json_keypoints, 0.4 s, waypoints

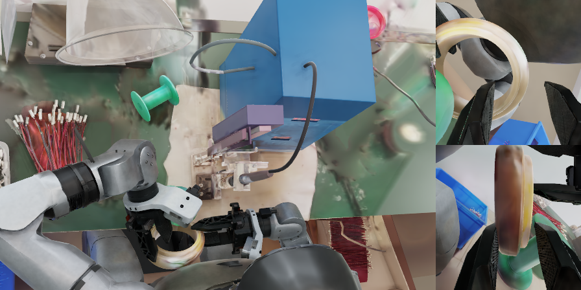R 86 -11 69, -5 99 -12, 74 11 66, 29. L 73 62 109, -82 -28 -50, -56 61 57, 43. Camera 143 191 852, 13 -31 -94, -7 -95 30
{"right": {"points": [91.7, -130.3, 83.0, 68.3, -14.1, 52.5, 104.3, -8.5, 84.9]}, "left": {"points": [170.9, 95.2, 169.5, 55.3, 81.1, 126.9, 90.1, 43.1, 91.1]}}

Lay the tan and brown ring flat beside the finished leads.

{"right": {"points": [90.8, -126.8, 79.8, 78.4, -8.1, 64.0, 93.8, -6.5, 76.6]}, "left": {"points": [165.7, 89.3, 167.8, 48.4, 80.2, 128.9, 80.1, 43.4, 90.9]}}
